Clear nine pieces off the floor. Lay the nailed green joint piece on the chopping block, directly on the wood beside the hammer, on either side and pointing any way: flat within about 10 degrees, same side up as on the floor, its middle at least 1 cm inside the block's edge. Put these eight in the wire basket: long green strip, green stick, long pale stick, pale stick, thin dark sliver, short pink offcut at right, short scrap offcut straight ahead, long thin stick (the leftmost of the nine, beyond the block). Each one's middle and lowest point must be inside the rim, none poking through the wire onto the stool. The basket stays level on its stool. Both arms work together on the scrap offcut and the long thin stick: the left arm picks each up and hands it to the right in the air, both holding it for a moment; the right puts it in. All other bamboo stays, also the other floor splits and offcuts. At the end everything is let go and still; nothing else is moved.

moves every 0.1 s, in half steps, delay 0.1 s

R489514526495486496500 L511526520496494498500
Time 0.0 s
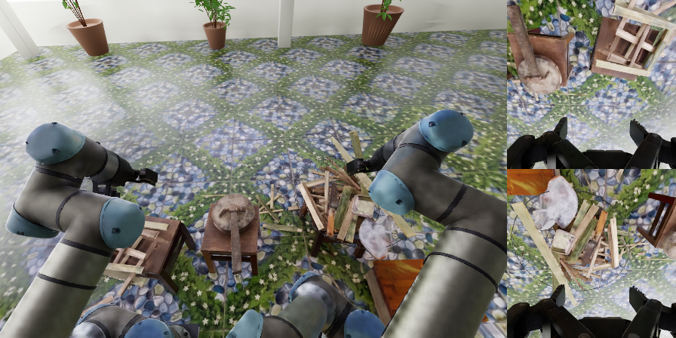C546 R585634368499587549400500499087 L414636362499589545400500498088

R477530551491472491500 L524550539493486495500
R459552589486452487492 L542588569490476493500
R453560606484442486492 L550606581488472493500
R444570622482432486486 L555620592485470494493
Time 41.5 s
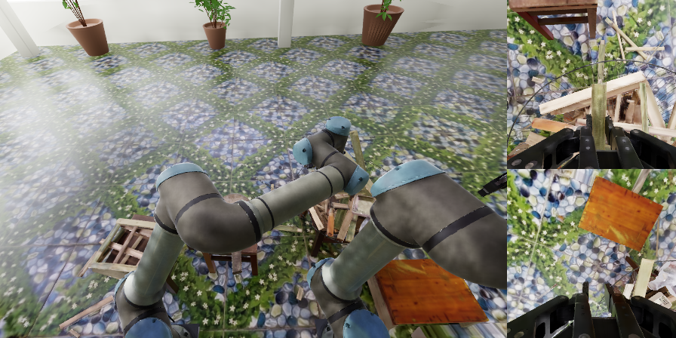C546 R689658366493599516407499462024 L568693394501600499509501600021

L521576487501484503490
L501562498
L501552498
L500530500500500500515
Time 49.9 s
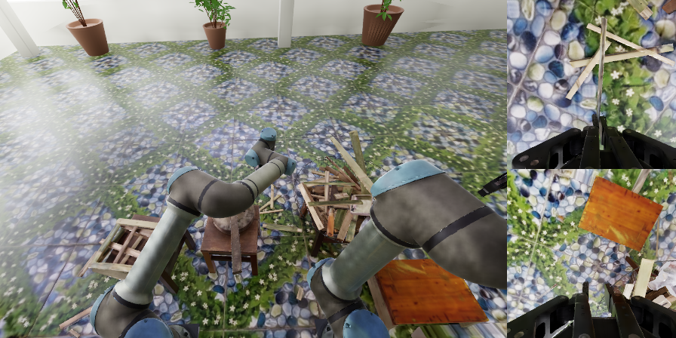C546 R689658366493599516407499462024 L513747469494599510411500454005

L575372430495566498495
L582376427495570496495
L584380428497570497495
L588384425497570497495
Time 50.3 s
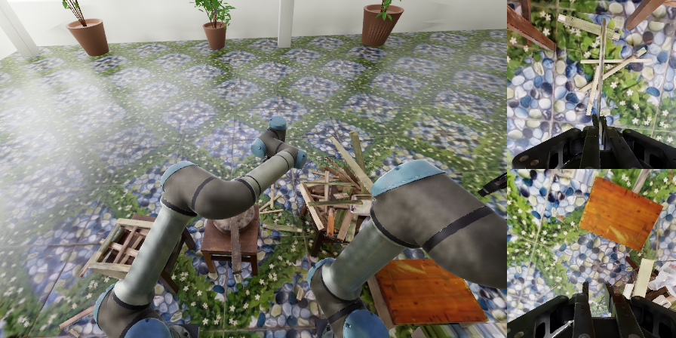C546 R689658366493599516407499462024 L526725457499600508400500495005

L590388426499570497495
L588396429499568497495
L584404432502564496495
L586410433502564496495
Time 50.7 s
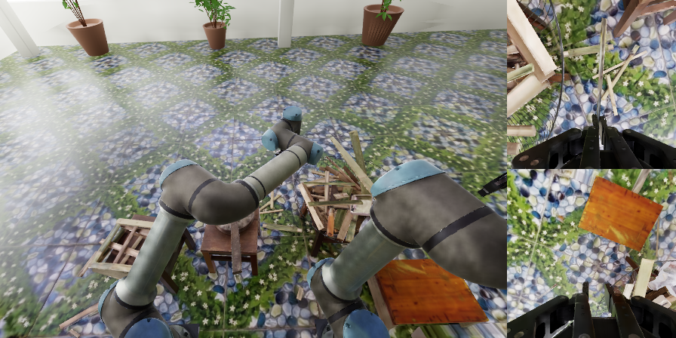C546 R689658366493599516407499462024 L542706444504600506407502537005

L591412428502566496495
L602414423502572496495
L606416418502576495495
L615426413505580493495
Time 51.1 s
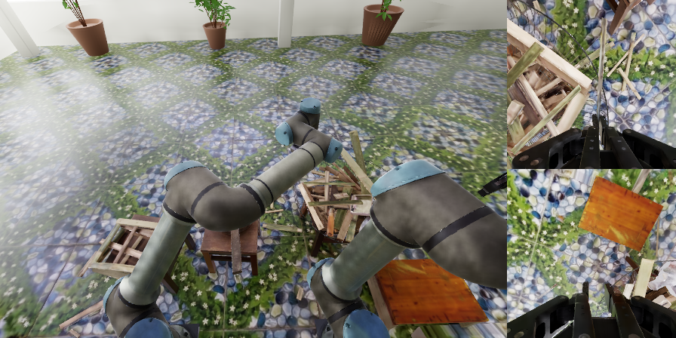C546 R689658366493599516407499462024 L559691431508600504431503572005

L617434409505582493495
L613472412507578494495
L605502420505572493495
L579560439505554493495
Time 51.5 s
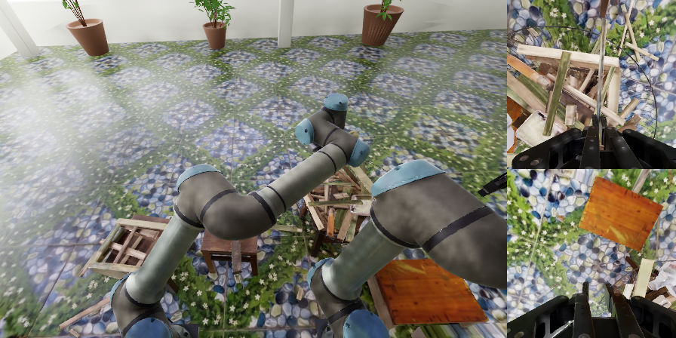C546 R689658366493599516407499462024 L580682415513599502473502596005

L559586456504540495495
L528598477503520497495
L516580488503512499495
L502568496
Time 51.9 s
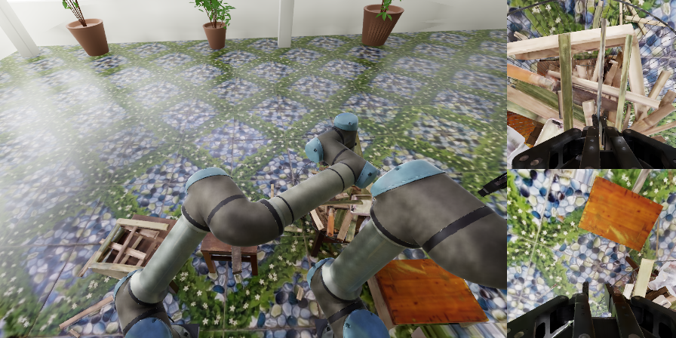C546 R689658366493599516407499462024 L589694407516599501496500600005

L503554499
L500542500
L500538500
L498524499500500500515
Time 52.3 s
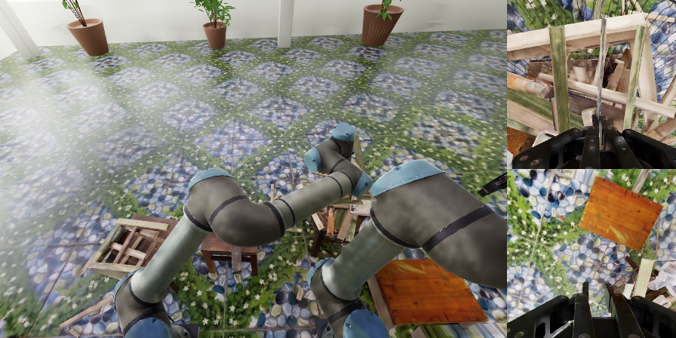C546 R689658366493599516407499462024 L590706407516599501497500600005

L499510502500500500515
L499500502500500500515
hold
hold
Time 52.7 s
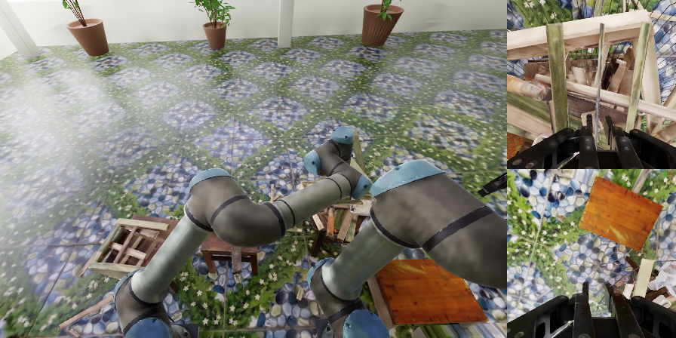C546 R689658366493599516407499462024 L590708407516599501497500600020

hold
L496468500
L494434499
L485384504500498500500
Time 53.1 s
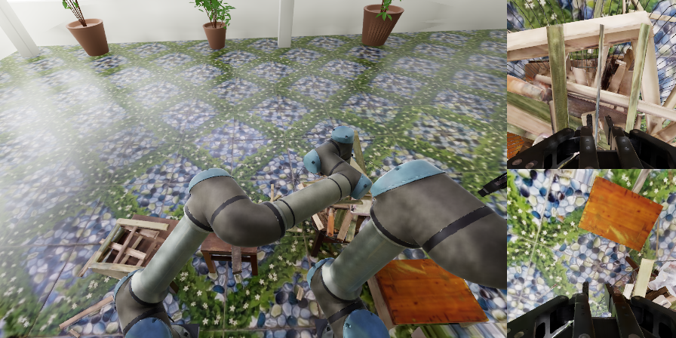C546 R689658366493599516407499462024 L589706407516599500497500600020

L478358510501496498500
L457360527501486498500
L441376540500480496500
L414428565500468496506
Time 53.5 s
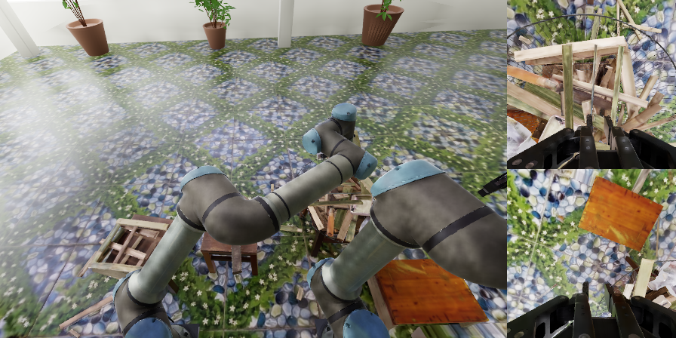C546 R689658366493599516407499462024 L584683410516599501493500600020

L400466578499462493506
L389522589499454493508
L388548590500454491500
L392576590500454491505
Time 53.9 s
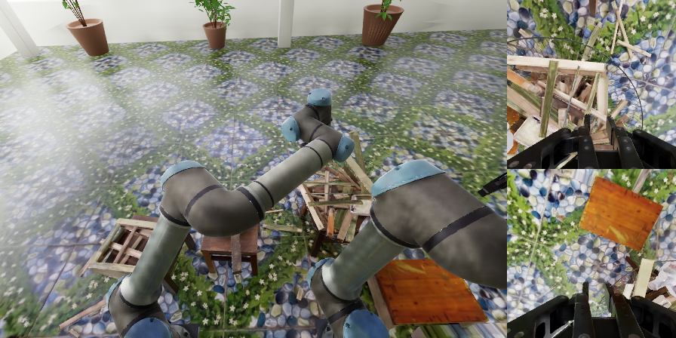C546 R689658366493599516407499462024 L567680423519598505469502595027

L398584588500454491500
L407594581498454490505
L411604579497456492500
L420614572497458492505
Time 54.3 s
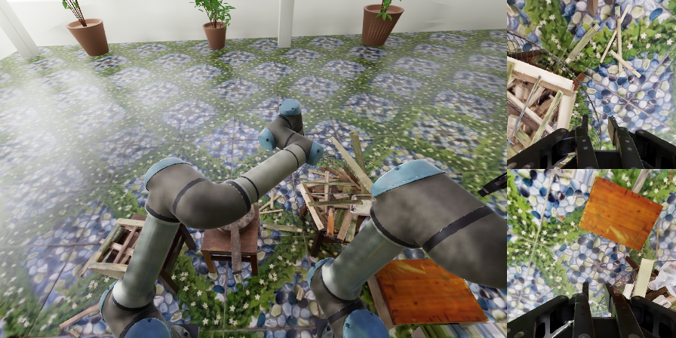C546 R689658366493599516407499462024 L549695439523597510444505582032

L425620570499458493500
L434628565500456491505
L437634564500456491500
L443640560501456494500
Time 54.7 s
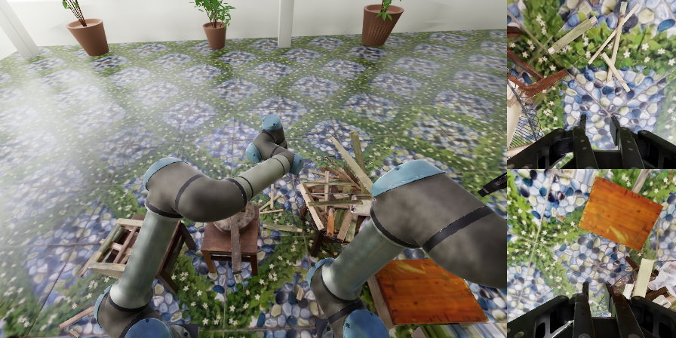C546 R689658366493599516407499462024 L536717451525596515424509565038

L446642557501456494500
L453646556502456495500
L456646555504456495500
L467642549507458499500
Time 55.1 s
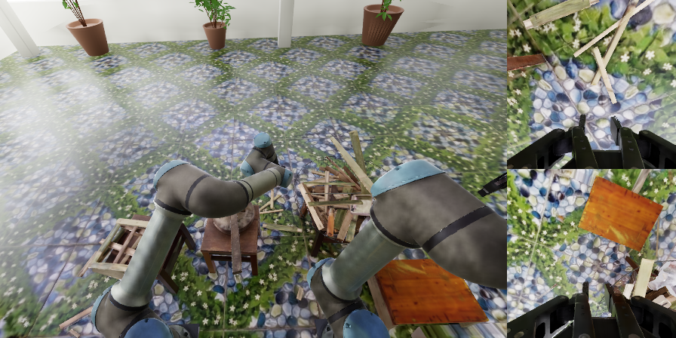C546 R689658366493599516407499462024 L527742462524594523410512542039

L474632543508460501500
L486618536510464502500
L493608530512468503500
L497586521512474503500
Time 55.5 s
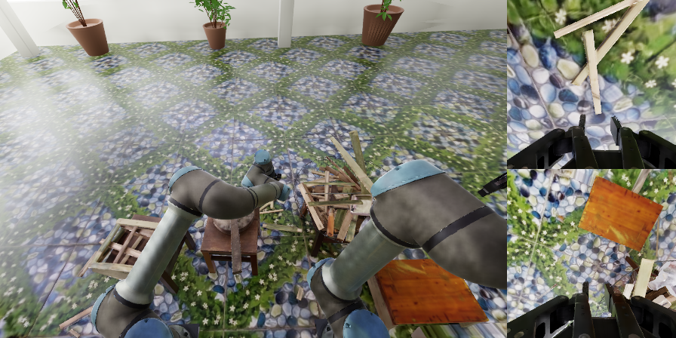C546 R689658366493599516407499462024 L522765469516593533402510519039

L499568517509478504500
L500536509505488502500
L502516505
hold
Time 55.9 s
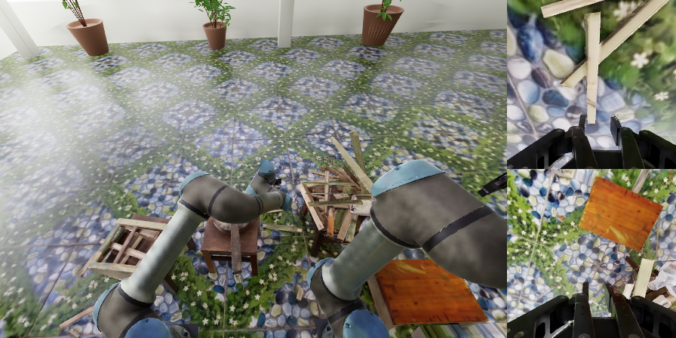C546 R689658366493599516407499462024 L522777472510592539401508508039

hold
hold
L506520501
L514540502500498500500
L515548505
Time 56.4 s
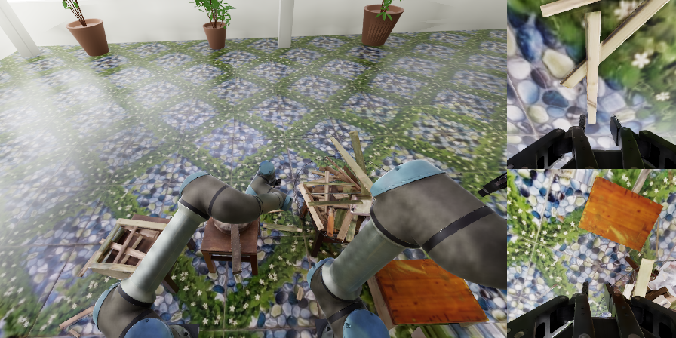C546 R689658366493599516407499462024 L523778472510591539401508508039

L513538506
L507526505
L507520503
L504514502
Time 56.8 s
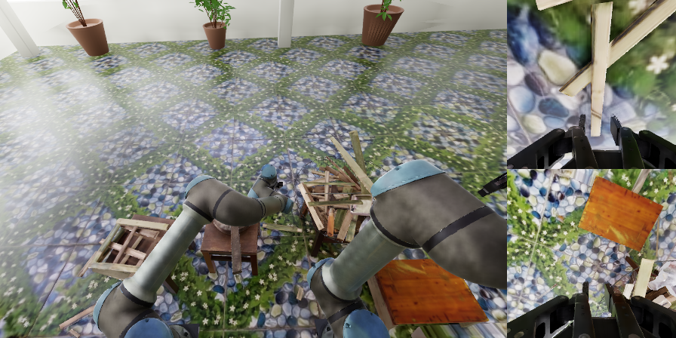C546 R689658366493599516407499462024 L525785473510591539401508508039

L504510502
L502506501
hold
hold
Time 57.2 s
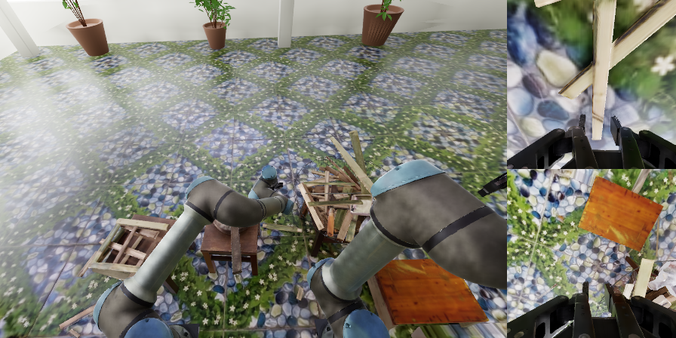C546 R689658366493599516407499462024 L525786473510591539401508508039

hold
hold
L500500500500500500462
L500500500500500500462
L500498500500500500464
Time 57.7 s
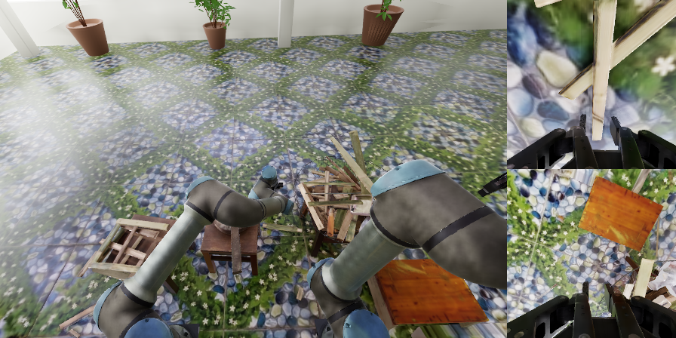C546 R689658366493599516407499462024 L525787473510591539401508507029

L500498500500500500480
L500500500500500500485
L500500500500500500485
L491468496500502500485
L483436490
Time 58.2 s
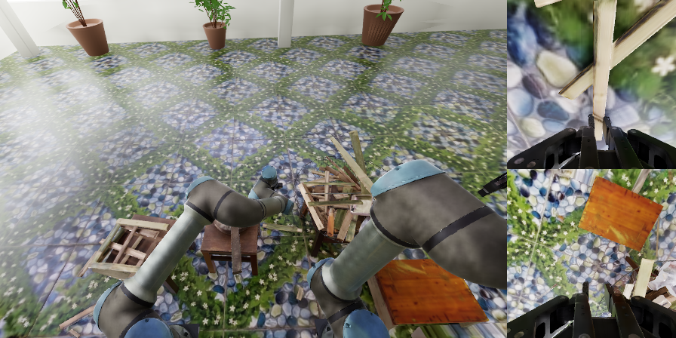C546 R689658366493599516407499462024 L525786473510591539401508507016

L479402484498504499490
L480394480496506498490
L489396475496510498490
L492400474496510498490
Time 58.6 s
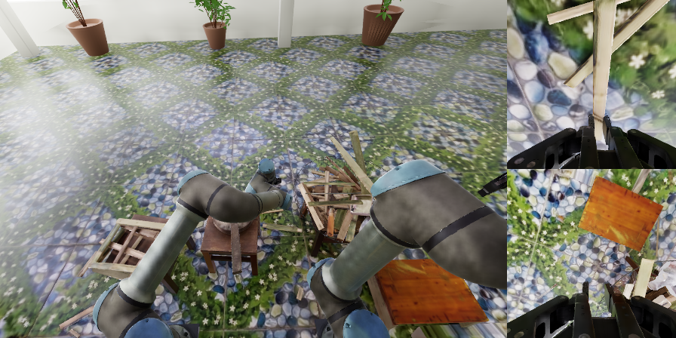C546 R689658366493599516407499462024 L522771470511592538401508510016

L502400470496514498490
L506396466496516500490
L516382454496522500490
L524368445494526499490
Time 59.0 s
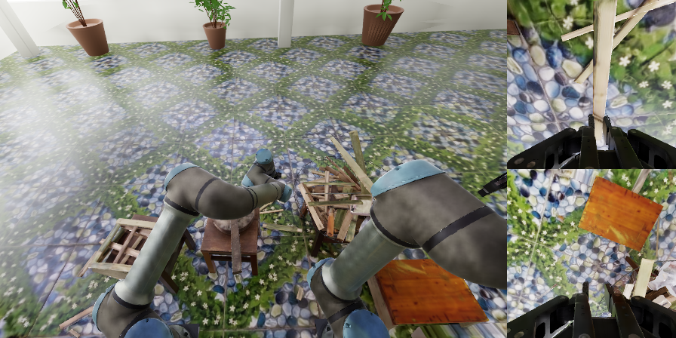C546 R689658366493599516407499462024 L522753464515593534402509519016

L537356436494532499490
L545356432496534500490
L554362428497536501490
L556364427496536500490
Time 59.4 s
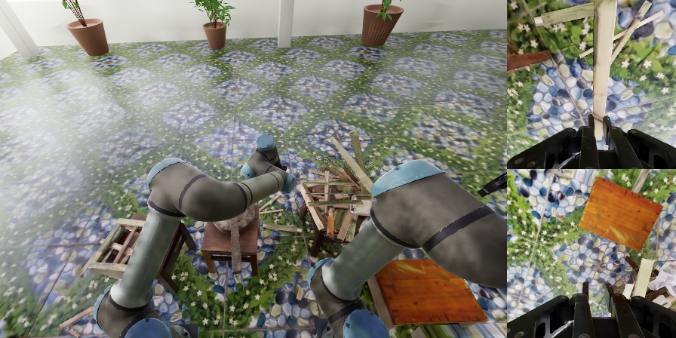C546 R689658366493599516407499462024 L529728453520594528407509537016

L562374424496538500490
L564378425498538499490
L565396428500536500490
L563408432498534499490
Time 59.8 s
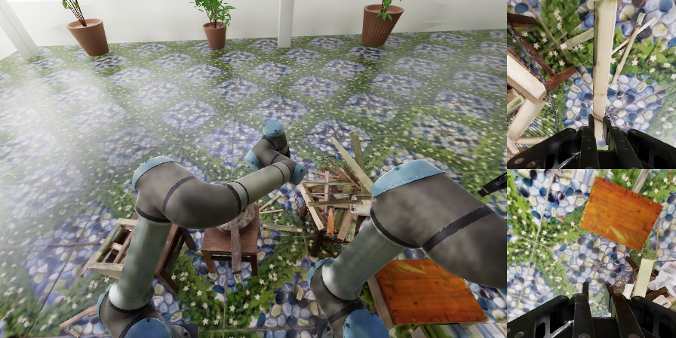C546 R689658366493599516407499462024 L540707440526594520418510557016

L568418430498534499490
L572418425499538497490
L587420412501542498490
L595420404501548498490
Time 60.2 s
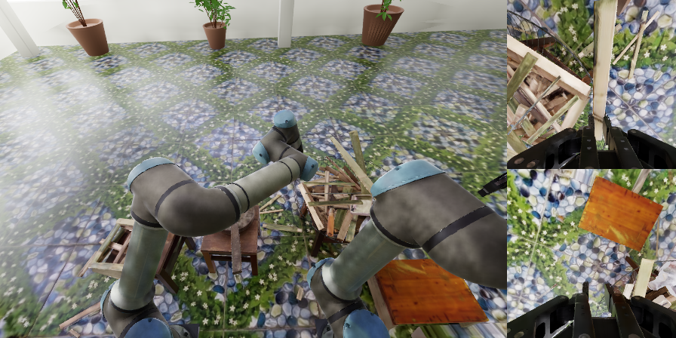C546 R689658366493599516407499462024 L552692427530594513433511573016

L605428396502550496490
L608434395500552496490
L611450392501552494490
L614462391503552493490
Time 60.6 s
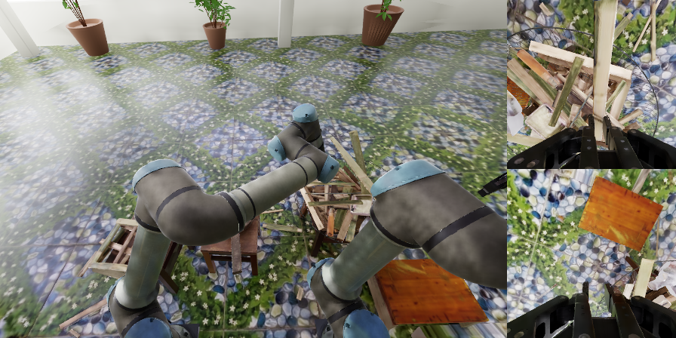C546 R689658366493599516407499462024 L571680408534594504459512590016

L609504393503548493490
L605532400503546493490
L580580424501536494490
L557610444501526494490
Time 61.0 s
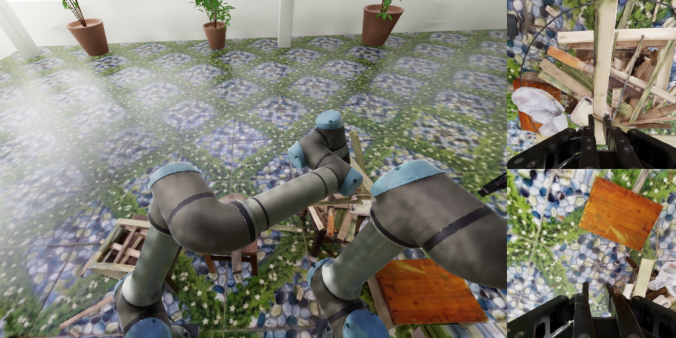C546 R689658366493599516407499462024 L590680390539592495488511599016

L528620471501514498490
L515608485501508498490
L503580497
L499562497
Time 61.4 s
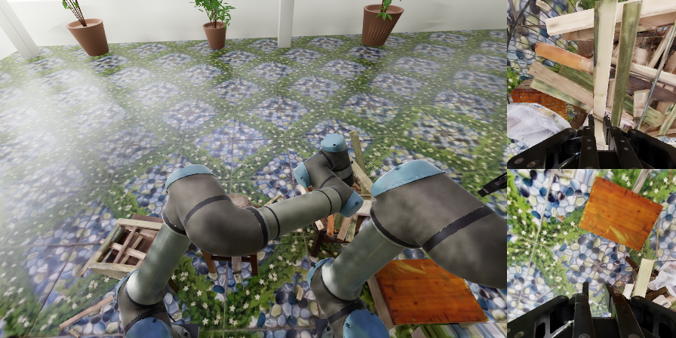C546 R689658366493599516407499462024 L596700384540591492497510599016

L498530499500500500515
L498514499500500500515
L499502502500500500515
L499502502500500500506
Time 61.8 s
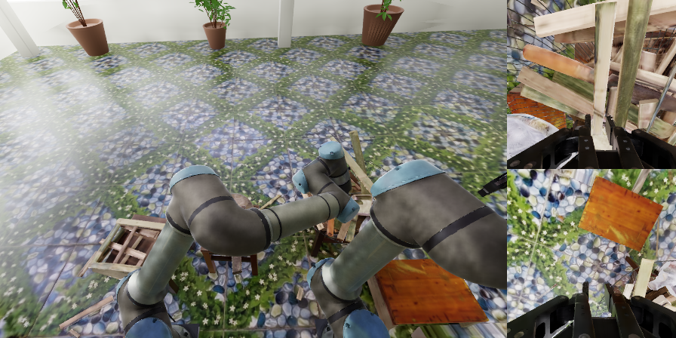C546 R689658366493599516407499462024 L596705384540591491498510599027

hold
hold
hold
L493468501
L488438503
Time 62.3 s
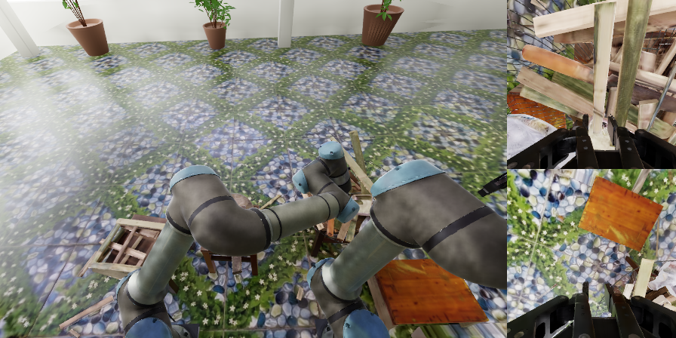C546 R689658366493599516407499462024 L595705384540591491498510599031

L459404513
L438396521499498502500
L399418536498498504500
L377448546498498505500
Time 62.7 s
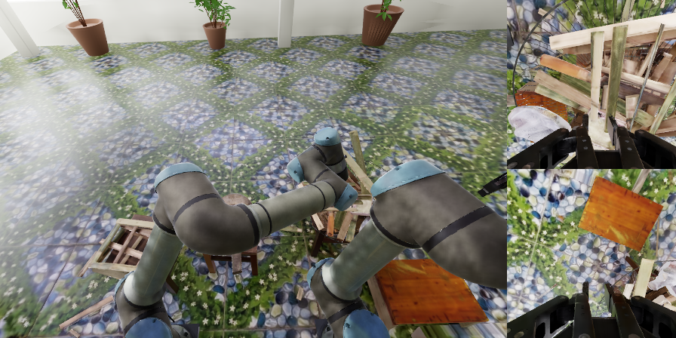C546 R689658366493599516407499462024 L588691387539592491497511599031

L359488558498500505500
L359508558497500507500
L360532559497498507500
L363544558497498507500
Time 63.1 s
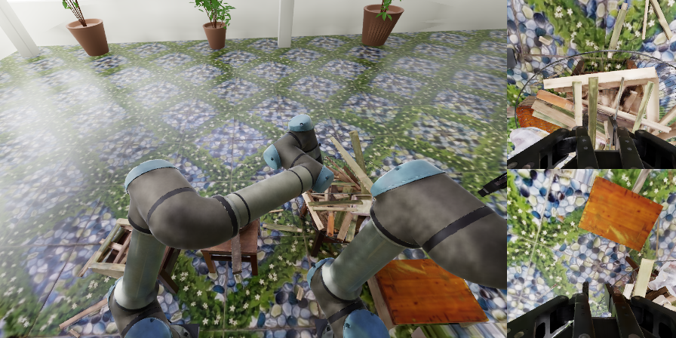C546 R689658366493599516407499462024 L563689397535593490496512599031

L375562556497498507500
L385570557497498507500
L405588552497498507500
L419598550497498507500
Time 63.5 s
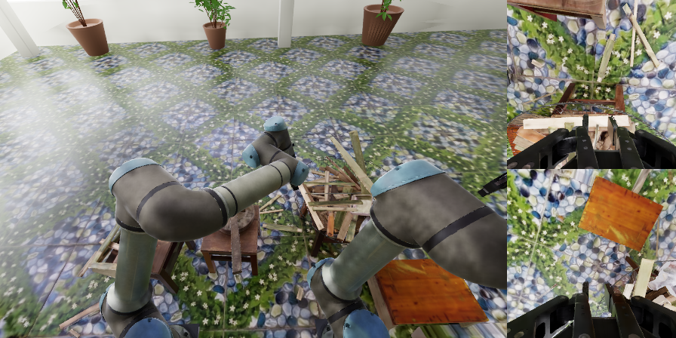C546 R689658366493599516407499462024 L541700407531594489494514599031

L440616548497498507500
L448630549497496507500
L459642549498494510500
L464646547498494510500
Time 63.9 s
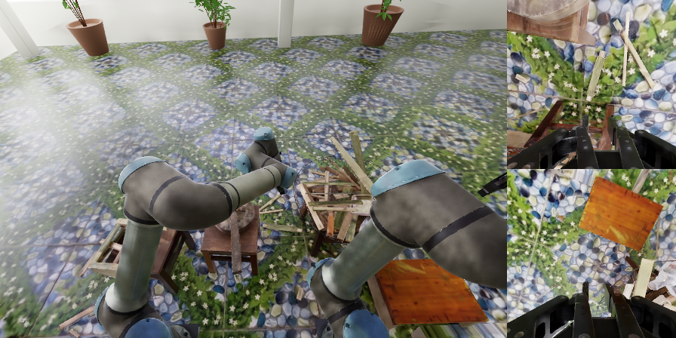C546 R689658366493599516407499462024 L530721416527595487491515598031

L475648546498494510500
L480648546497494507500
L485648544496494509500
L485646544498494510500
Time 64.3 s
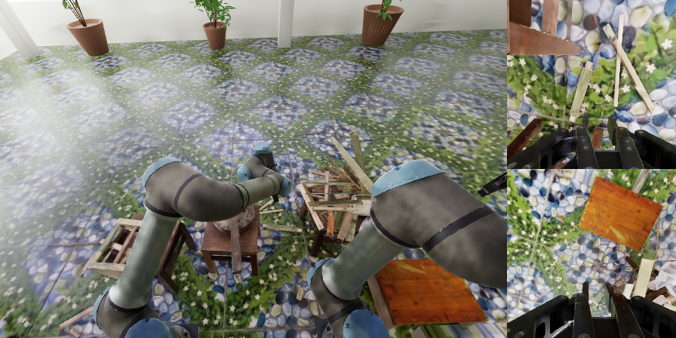C546 R689658366493599516407499462024 L525747424522597487487516598031

L489632539499496508500
L492616534499496508500
L495586526498496505500
L496568520499496506500
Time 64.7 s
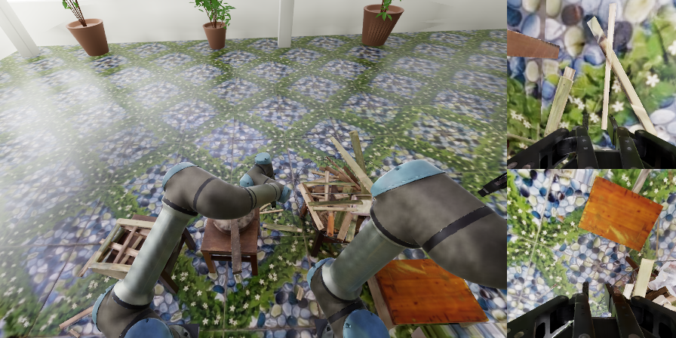C546 R689658366493599516407499462024 L524770431517597486483517597031

L498536510
L500516504
hold
hold
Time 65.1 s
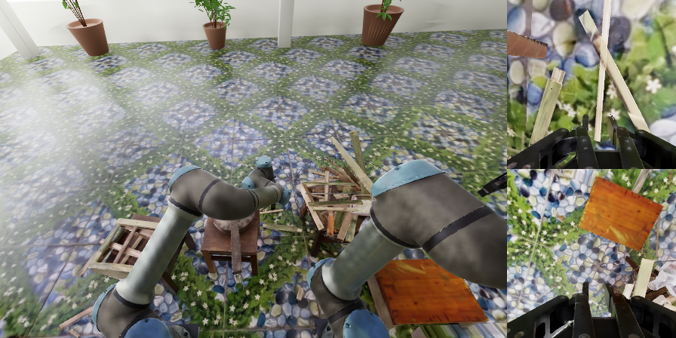C546 R689658366493599516407499462024 L523777433515598486482517597031

hold
L496520498502506505500
L491540496501510512500
L497548497502508510500
L507540499
L510528502
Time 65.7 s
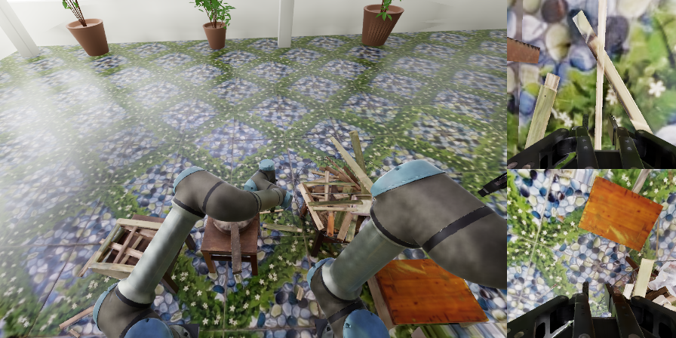C546 R689658366493599516407499462024 L523783433510599487485515598031

L508522501
L504514500
L504510500
L502506501
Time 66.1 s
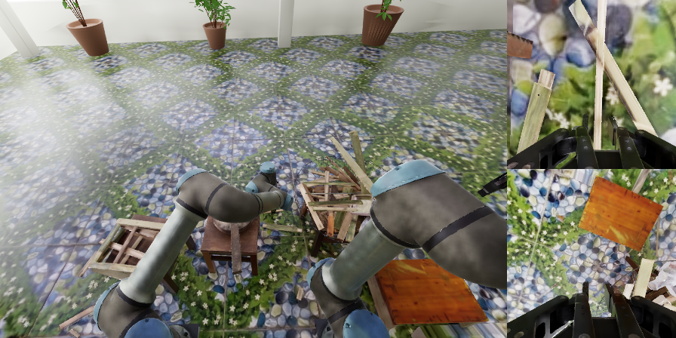C546 R689658366493599516407499462024 L524786433510599487485515598031

hold
hold
hold
hold
L500500500500500500470
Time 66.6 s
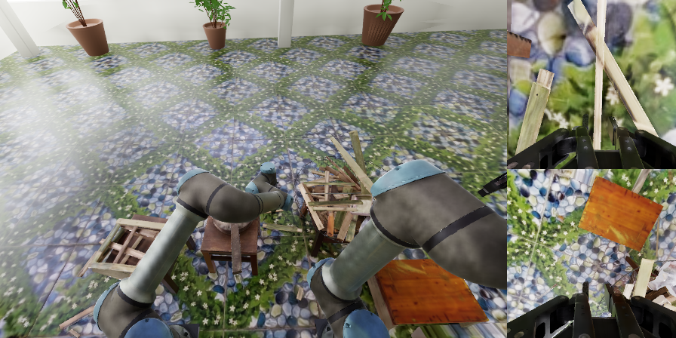C546 R689658366493599516407499462024 L524787433510599487485515598031

L500500500500500500470
L500500500500500500472
L500500500500500500488
L500500500500500500490
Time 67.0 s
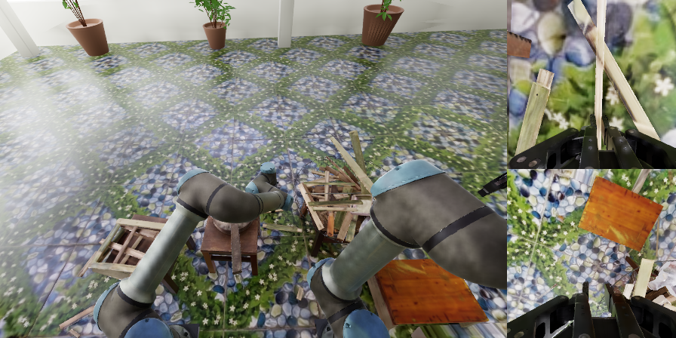C546 R689658366493599516407499462024 L524787433510599487485515598011

L500500500500500500490
L490470498500500500490
L482442496
L474412495
L475404498
